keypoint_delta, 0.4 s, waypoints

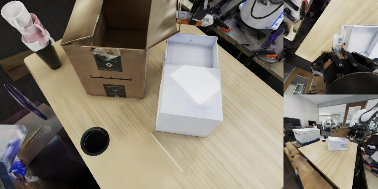R 165 436 501, -15 99 2, -15 0 -99, 34. Camera 620, 0 89 45, 100 0 0

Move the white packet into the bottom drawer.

R509532511497501488500498497
